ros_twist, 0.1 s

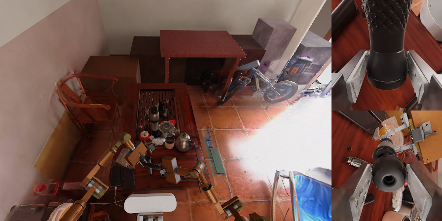R 469 -27 214, 44 70 -56, 62 22 76, 29. L 541 83 125, -32 -47 -82, -83 56 0, 32. Camera -40 -24 1272, 70 -5 -71, -4 -100 3

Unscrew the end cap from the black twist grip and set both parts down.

right_twist: {linear: {x: -0.025, y: -0.016, z: -0.077}, angular: {x: -0.26, y: 0.19, z: 0.01}}
right_gripper: {position: 0.000}
left_twist: {linear: {x: 0.038, y: 0.018, z: -0.034}, angular: {x: 0.16, y: -0.22, z: -0.35}}
left_gripper: {position: 0.000}
